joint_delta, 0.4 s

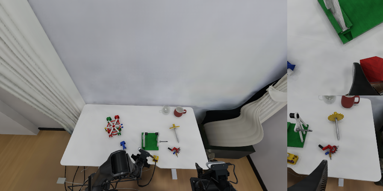R joints 4 2 -27 -1 71 0, 93 -302 346, 75 6 -66, 9 -100 2, 100. L joints -72 118 -32 -68 -35 26, 191 51 104, 58 -18 -80, -45 -89 -13, 31. Camera -63 62 1103, 66 -1 -75, 1 -100 2

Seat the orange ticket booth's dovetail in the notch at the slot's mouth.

L512610386417379398469
